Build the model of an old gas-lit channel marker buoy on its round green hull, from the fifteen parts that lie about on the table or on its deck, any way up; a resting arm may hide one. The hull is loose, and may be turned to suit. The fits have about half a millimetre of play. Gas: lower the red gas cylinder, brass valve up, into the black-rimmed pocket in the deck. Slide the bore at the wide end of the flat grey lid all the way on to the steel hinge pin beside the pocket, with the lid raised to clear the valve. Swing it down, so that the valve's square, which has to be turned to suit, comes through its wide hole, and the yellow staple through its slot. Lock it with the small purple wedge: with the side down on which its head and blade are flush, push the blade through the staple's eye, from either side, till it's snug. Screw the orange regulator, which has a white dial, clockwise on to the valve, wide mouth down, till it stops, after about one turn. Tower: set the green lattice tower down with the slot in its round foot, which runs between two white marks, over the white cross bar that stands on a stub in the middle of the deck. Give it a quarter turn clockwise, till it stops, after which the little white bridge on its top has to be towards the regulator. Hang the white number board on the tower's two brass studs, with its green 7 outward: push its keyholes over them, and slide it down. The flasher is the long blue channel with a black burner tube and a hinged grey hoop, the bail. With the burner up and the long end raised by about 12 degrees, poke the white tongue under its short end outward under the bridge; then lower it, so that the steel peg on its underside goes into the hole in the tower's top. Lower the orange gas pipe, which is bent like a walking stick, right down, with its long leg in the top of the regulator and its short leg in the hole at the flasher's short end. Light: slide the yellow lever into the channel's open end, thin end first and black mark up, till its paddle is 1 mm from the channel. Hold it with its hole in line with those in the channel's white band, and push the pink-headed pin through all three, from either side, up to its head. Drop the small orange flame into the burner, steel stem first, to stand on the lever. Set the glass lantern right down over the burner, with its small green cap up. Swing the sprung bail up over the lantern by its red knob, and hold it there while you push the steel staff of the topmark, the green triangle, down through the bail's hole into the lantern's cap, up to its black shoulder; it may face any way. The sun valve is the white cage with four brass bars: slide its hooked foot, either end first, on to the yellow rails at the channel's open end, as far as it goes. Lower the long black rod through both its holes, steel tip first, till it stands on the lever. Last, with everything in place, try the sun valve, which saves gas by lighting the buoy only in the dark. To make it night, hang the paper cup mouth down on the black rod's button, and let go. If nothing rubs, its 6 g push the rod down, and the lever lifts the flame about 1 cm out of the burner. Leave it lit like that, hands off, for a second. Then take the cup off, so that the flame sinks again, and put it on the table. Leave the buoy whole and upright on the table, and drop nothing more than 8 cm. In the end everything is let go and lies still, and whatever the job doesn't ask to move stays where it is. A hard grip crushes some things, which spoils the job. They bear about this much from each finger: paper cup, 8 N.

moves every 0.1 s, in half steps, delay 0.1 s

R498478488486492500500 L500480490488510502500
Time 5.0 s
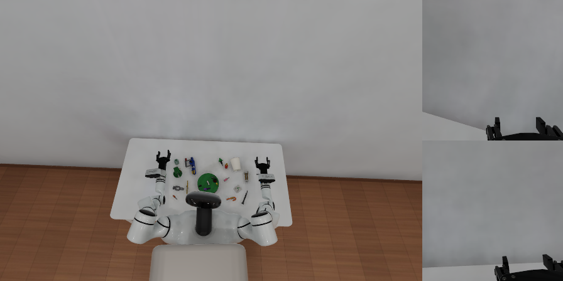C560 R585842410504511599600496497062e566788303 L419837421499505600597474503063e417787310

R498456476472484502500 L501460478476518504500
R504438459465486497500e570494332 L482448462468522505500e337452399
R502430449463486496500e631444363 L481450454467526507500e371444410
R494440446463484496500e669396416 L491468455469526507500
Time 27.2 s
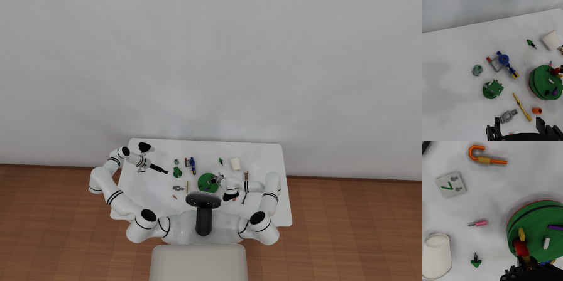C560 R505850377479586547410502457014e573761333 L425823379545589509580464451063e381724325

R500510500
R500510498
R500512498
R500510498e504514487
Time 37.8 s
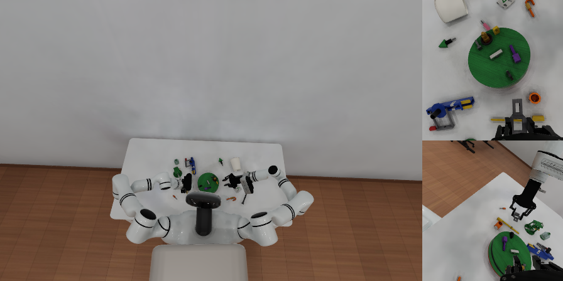C560 R517828361423563505462447576026e598758310 L461853364527593526498528404030e391756328

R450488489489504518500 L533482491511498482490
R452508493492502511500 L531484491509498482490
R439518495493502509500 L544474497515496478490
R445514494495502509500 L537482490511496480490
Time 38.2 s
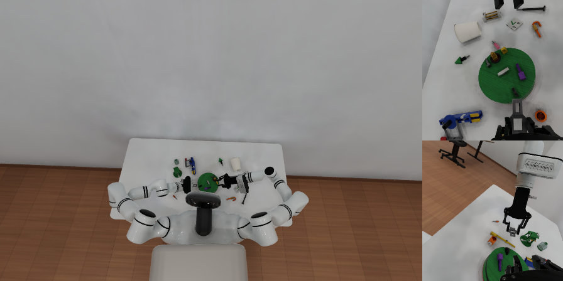C560 R507828360416555504471449581026e595763311 L469848364539585536504537407030e387762319

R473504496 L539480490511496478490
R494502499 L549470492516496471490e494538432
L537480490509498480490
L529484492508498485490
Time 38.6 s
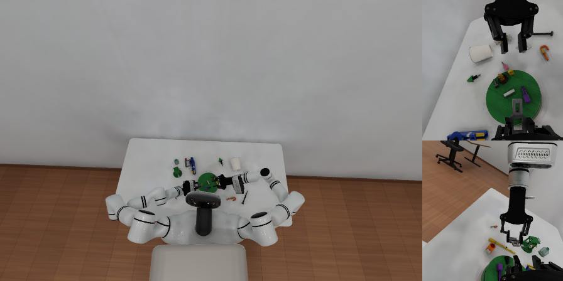C560 R502829360415552504472449582026e592766311 L477844363551574544513544411030e386769307

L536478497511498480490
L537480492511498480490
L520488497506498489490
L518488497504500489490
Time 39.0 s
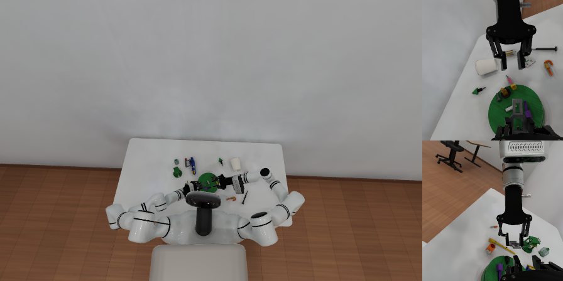C560 R502829360415552504473449582026e592766311 L483841362558564550519548415030e387774298

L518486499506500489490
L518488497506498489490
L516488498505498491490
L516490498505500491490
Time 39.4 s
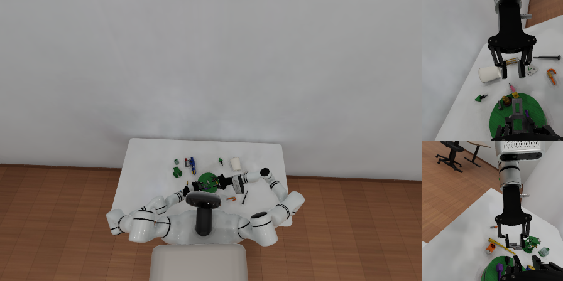C560 R502829360415552504473449582026e592766311 L486839361562558552523550417030e388777293

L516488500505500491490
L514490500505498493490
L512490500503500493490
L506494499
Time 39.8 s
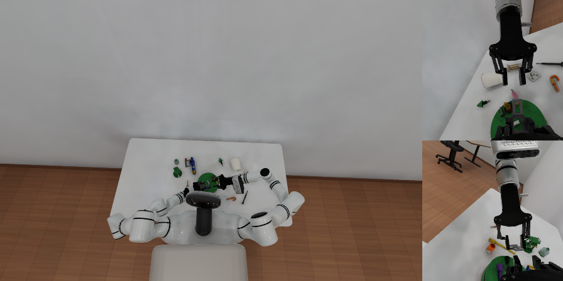C560 R502829360415552504473449582026e592766311 L489837361564554554526551418030e390778289

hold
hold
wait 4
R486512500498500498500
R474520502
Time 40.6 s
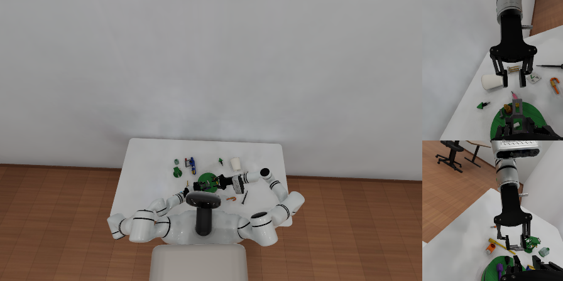C560 R501830360415552504473450582026e592766312 L489837361565553554527551418030e390778289

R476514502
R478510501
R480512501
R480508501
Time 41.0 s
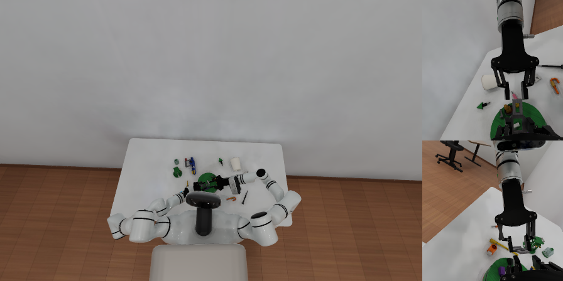C560 R497833360415553503472450582026e589768313 L489837361565553554527551418030e390778289

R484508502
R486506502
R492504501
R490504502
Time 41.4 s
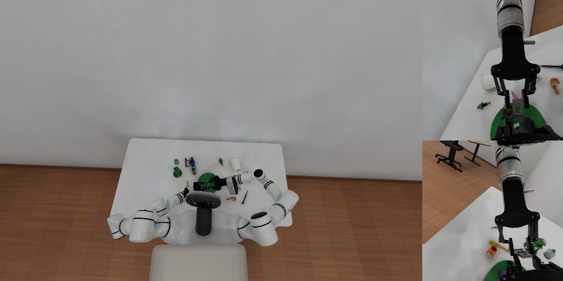C560 R494834360415553503472450582026e587770314 L489837361565553554527551418030e390778289

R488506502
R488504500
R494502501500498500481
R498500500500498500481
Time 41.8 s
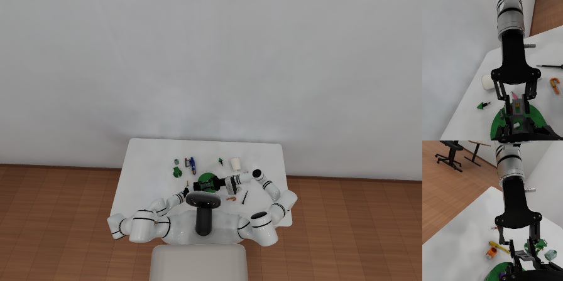C560 R492836360415553503472450582022e586770314 L489837361565553554527551418030e390778289

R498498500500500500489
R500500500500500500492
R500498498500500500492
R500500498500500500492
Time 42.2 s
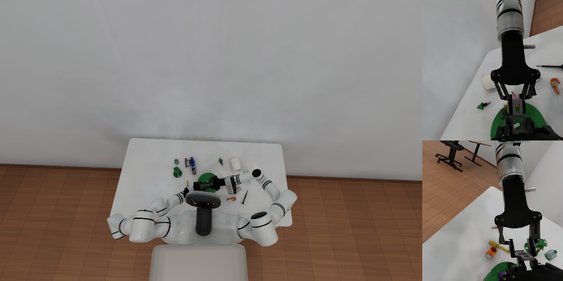C560 R492836360415553503472451582015e586770315 L489836361565553554527551418030e390778289

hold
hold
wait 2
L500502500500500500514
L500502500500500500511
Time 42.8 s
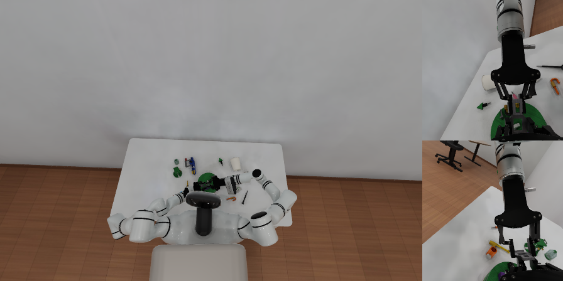C560 R492836360415553503472451582015e586770315 L489836361565553554527551418031e390778289

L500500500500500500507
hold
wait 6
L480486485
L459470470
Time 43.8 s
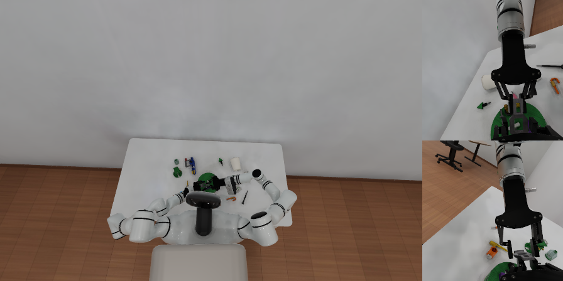C560 R492836360415553503472451582014e586770315 L489836360566552554527551418039e389778289

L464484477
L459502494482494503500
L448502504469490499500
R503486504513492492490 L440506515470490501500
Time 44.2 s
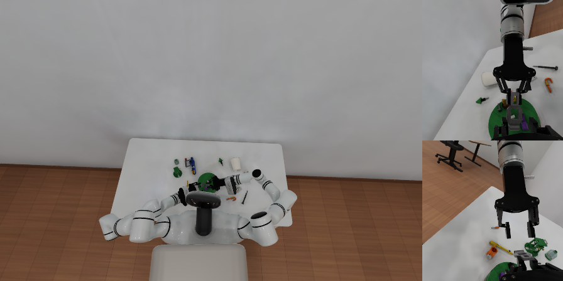C560 R492836360415553503472451582014e586770315 L481833357565556551530543415039e383771289

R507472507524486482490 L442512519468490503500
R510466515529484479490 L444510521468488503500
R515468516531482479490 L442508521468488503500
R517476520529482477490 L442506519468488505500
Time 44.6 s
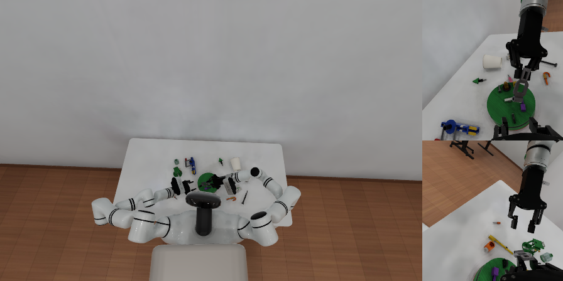C560 R493831361421562504459443571014e590763318 L471835359561568541538520410039e376756303

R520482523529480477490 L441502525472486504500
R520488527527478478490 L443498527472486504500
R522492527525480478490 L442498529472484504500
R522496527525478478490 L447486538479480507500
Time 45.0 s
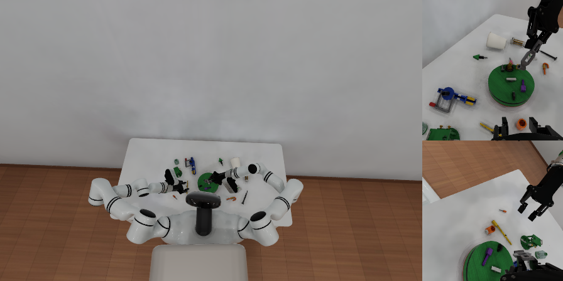C560 R497828365431572506440439552014e591754323 L459838359556578528547498412039e377737319

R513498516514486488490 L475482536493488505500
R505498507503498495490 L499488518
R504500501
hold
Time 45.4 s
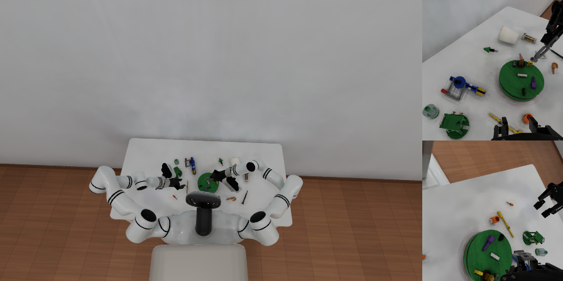C560 R499827368437577508432440542014e590750326 L454836364552581527553494416039e382726326

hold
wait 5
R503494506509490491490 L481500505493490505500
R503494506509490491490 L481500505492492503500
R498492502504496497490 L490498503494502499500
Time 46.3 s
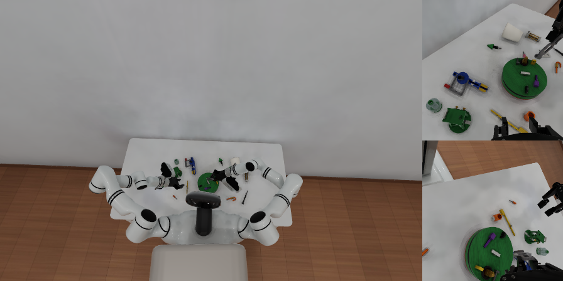C560 R500827369439579508429441538014e589748328 L452836365549583527557493418039e382726326

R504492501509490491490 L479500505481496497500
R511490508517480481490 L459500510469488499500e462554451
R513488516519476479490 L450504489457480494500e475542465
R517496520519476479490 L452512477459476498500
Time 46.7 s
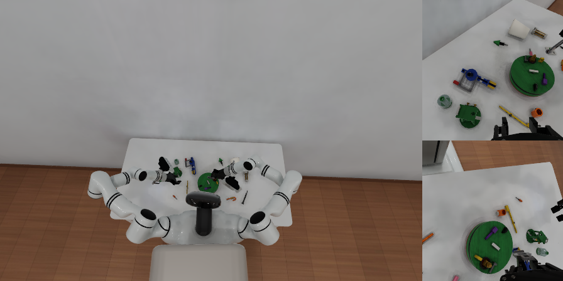C560 R501826370446583509420445526014e588744330 L446835369547586520559487420039e379729322

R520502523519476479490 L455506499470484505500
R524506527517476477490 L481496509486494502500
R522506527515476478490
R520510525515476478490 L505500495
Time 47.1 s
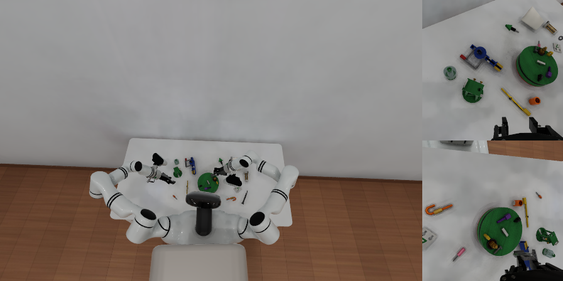C560 R506826375458590512410457504014e584739335 L438836368544589510567475430039e379731323

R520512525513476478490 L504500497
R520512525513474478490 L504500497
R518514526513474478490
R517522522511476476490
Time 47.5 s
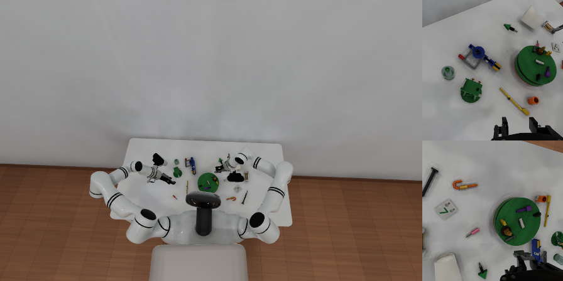C560 R511829381470594515405473482014e578737339 L439836368544589509567474430039e379731323

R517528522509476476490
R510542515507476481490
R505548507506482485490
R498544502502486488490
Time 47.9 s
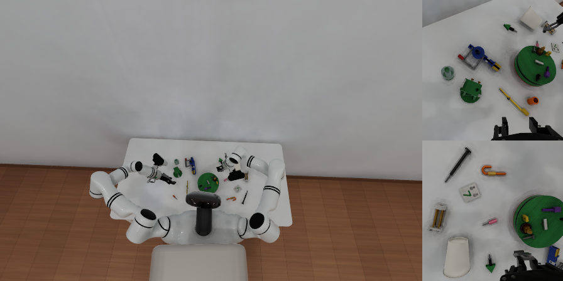C560 R515836385483597518407490465014e571738342 L439836368545589509566474430039e379731323

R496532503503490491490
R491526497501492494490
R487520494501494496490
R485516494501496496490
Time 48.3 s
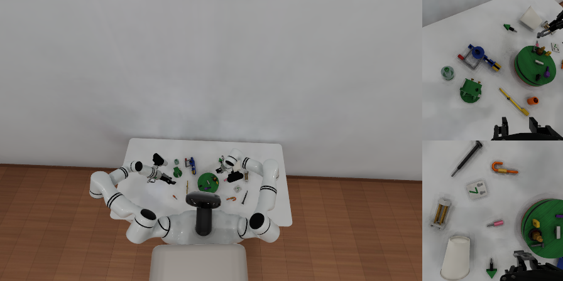C560 R515842385488598518409497459014e566742343 L439836368545589509566474430039e379731323

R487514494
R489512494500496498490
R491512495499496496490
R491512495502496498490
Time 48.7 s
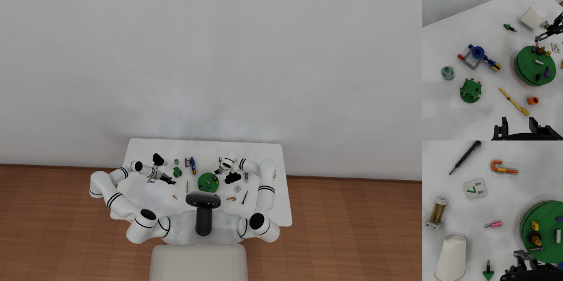C560 R512845384490598519410499456014e564743344 L439836368545589509566474430039e379731323

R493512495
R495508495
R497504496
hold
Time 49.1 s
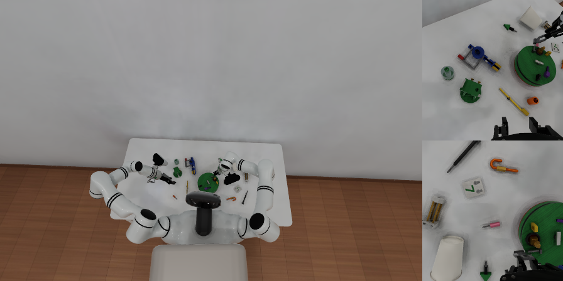C560 R511847384490598519411500455014e562744344 L439836368545589509566474430039e379731323

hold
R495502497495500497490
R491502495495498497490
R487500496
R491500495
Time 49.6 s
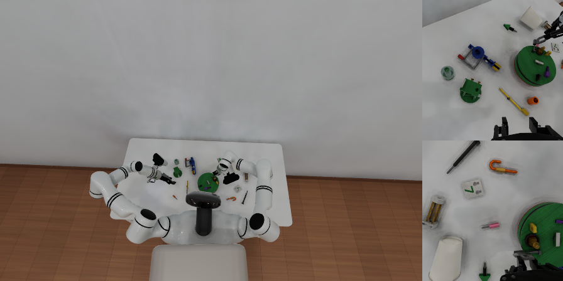C560 R510847383491598518411500454014e560744344 L439836368545589509566474430039e379731323

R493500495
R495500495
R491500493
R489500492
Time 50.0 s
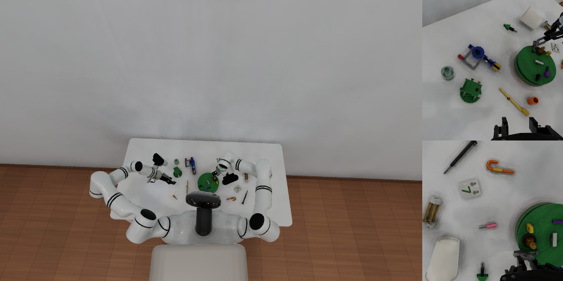C560 R509847383491598517411500455014e559744345 L439836368545589509566474430039e379731323

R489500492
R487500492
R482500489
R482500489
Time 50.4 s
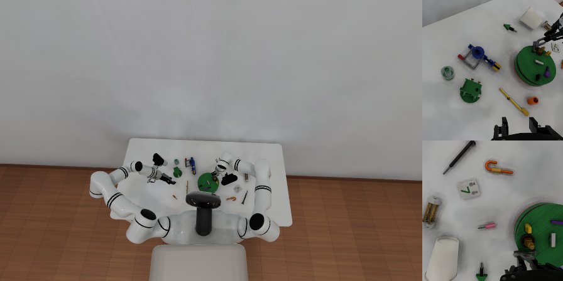C560 R508847382492598518411501455014e558744345 L439836368545589509566474430039e379731323

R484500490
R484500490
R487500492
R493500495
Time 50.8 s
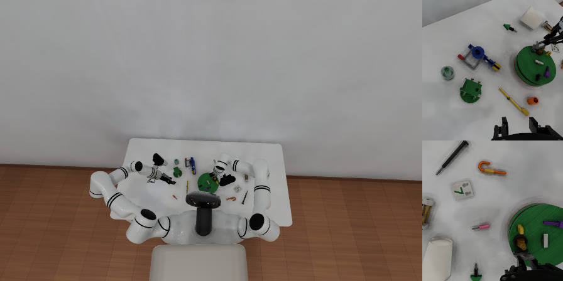C560 R505847380491598517411500455014e557745345 L439836368545589509566474430039e379731323

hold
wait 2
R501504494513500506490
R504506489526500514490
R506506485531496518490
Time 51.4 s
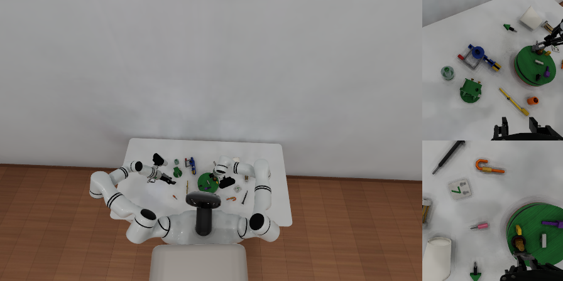C560 R505847380489596524410501456014e560746344 L439836368545589509566474430039e379731323

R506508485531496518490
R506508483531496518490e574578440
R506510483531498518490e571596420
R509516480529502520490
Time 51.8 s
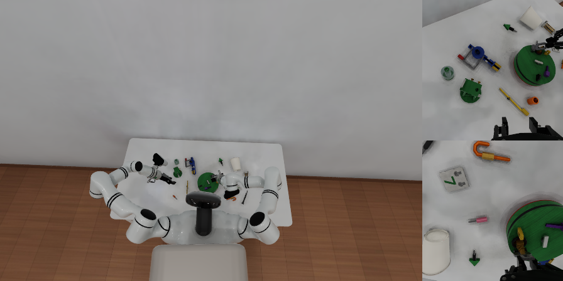C560 R505848378476585547412501453014e573756335 L439836368545589509566474430039e379731323

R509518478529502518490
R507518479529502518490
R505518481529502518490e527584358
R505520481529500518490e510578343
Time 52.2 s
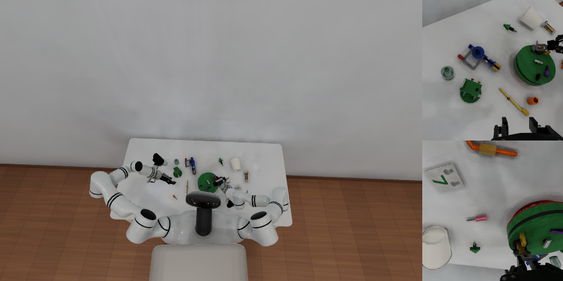C560 R506850377466567566412501453014e582773315 L439836368545589509566474430039e379731323

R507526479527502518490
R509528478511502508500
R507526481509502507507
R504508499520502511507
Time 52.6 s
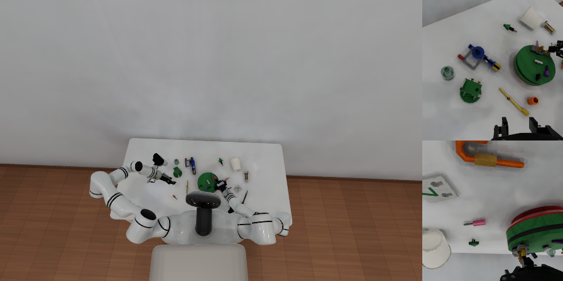C560 R507851375460550577411500454000e582784290 L439836368545589509566474430039e379731323

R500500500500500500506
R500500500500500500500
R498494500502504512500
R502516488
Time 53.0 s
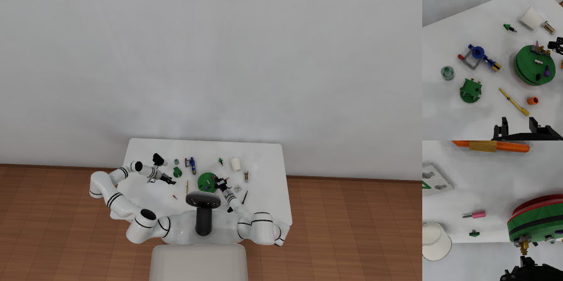C560 R507850377459543580411498455004e577787281 L439836368545589509566474430039e379731323

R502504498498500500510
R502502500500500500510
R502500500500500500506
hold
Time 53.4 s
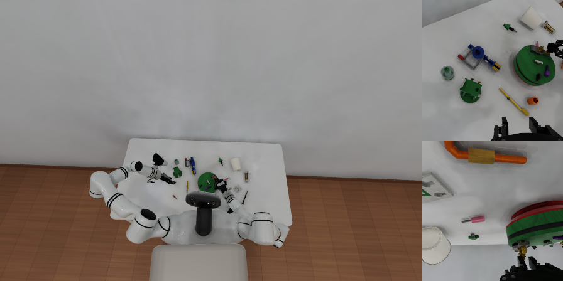C560 R507851376459544580411498455013e576787280 L439836368545589509566474430039e379731323

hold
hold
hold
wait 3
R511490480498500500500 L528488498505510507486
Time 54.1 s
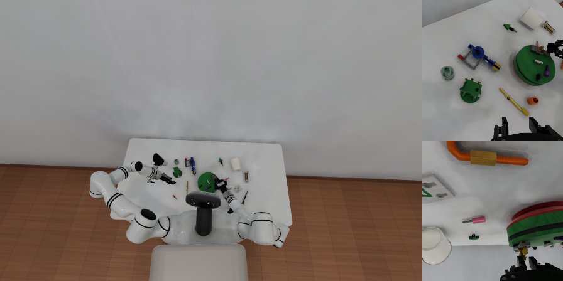C560 R507852376459544580411498455013e577787279 L439836368545589509566474430039e379730323

R522478458496502503500 L554478494510520513486
R521486464 L549474505511518506492
R518498485491506507500 L545488505509512505500
R514500498484510515500 L556502496505512509500
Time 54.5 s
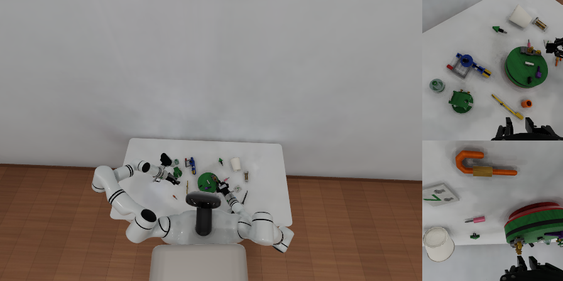C560 R510849370459545579410495456013e580784274 L447834366540591509561481424026e384726328

R510498498484510517500 L572498497507516507500e536510537
R508498501484510517500 L575498501509518505500e533522531
R509500503482510517500 L567510488505516507500
R507498505486510516500 L567508486505516505500
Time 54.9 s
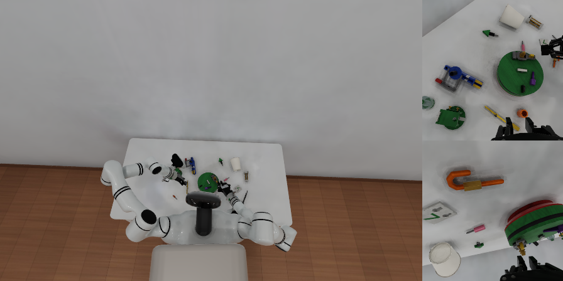C560 R512849370459550576409478465013e583783276 L460834365536593510556487418026e391727335

R509500505486510516500 L571506491507518505500
R509502503482510517500 L571510489505514507500e553534532
R509500505484508515500 L569508489505514507500e553540526
R509498505486510514500 L563522486503516508500
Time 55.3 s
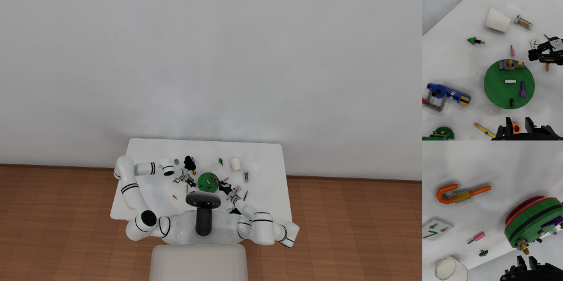C560 R514849370458554573410463476013e587780280 L474836364532594510549493413026e402731343

R511500504484512517500 L563532488503516508500
R509500503484510515500 L561528489503514506500
R509500505484510515500 L545544489503514508500
R509500503484512515500 L531560493503514508500e544562499
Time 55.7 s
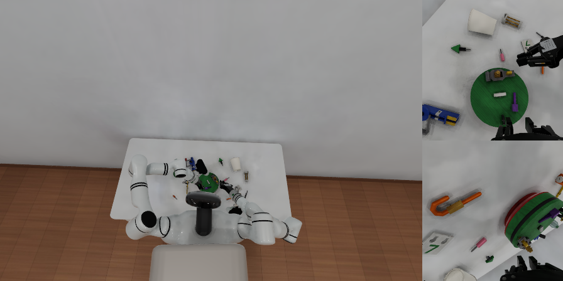C560 R516849371458557570414450489013e590778284 L485842362528595510540497408026e414738347

R509498503486510512500 L525562490503512506500e535566493
R511498504482512517500 L512538488
R515500504477516520500 L503512493
R517498504477518520500
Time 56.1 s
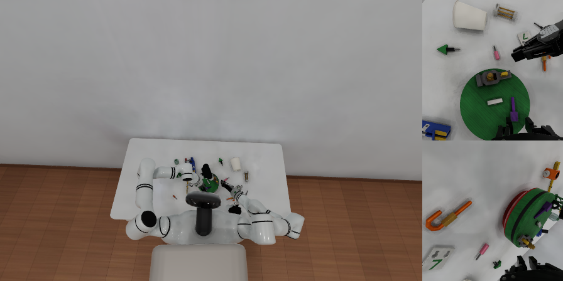C560 R518849371457561566421439505013e593774288 L489851361526596510534500406026e421746347

R517498504477518520500 Le495516495
R516498502475518520500 Le495518493
R515496504476518518500 L495504497
R514496502476520518500e513476520
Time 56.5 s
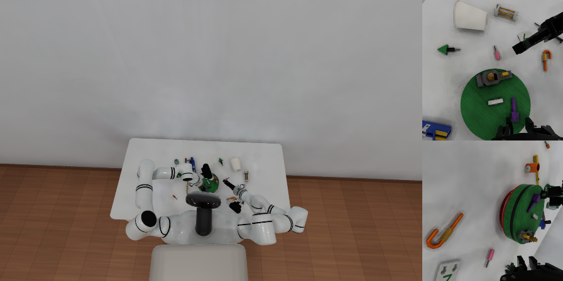C560 R521849371456566560434430528013e597769294 L489851361526596510534500406026e420748346

R516498500476520518500
R518496501474520516500
R518496501474520516500
R519492503478520515500e511470521
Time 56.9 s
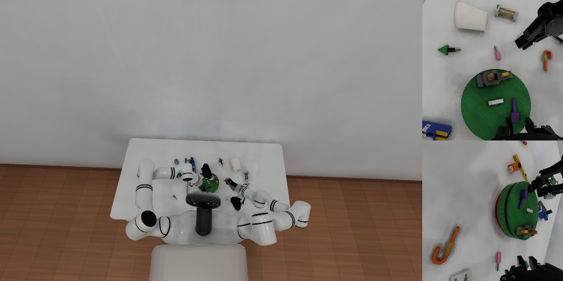C560 R524849370455571554450430551013e600763299 L489850361526596510534500406026e420748346

R518496501476522516500
R520496501476524514500 Le499514496
R523494503475522512500 Le499514496
R520494499476522514500
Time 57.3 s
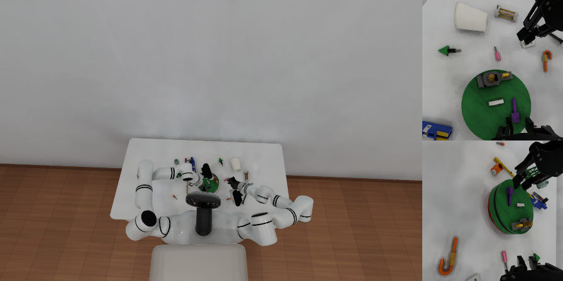C560 R527848370455575548470437571013e602757303 L489850361526596510534501406026e419749345

R521492505477524512500
R522494501475524512500
R523492503475524512500
R525490506477524510500
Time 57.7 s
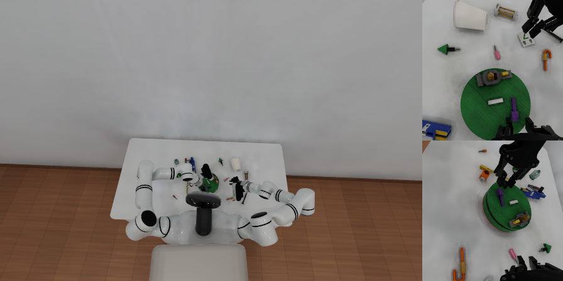C560 R531847368455579541490450586013e602748310 L489851361526596510534500406026e419749345

R523488507477524510500
R523486507477526510500
R522482513479526509500e490452528
R522482511479526507500e504482497
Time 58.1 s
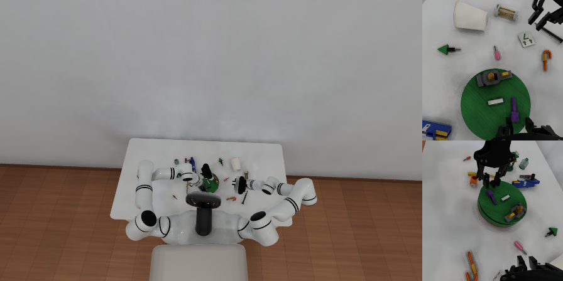C560 R535845367455583534510467594013e601738316 L489851361526596510534500406026e419750345

R525488502473532510500
R528498488471530508500
R530498487471530506500
R525492494475528506500
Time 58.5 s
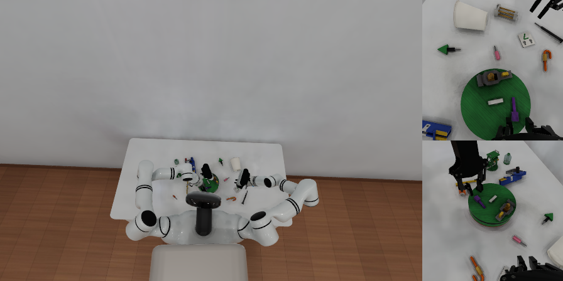C560 R539842368456585528532486594013e602736315 L489851361526596510534500406026e419750345

R525492494475528506500
R525490494474528504500
R526488496474528504500
R522488497476524504500
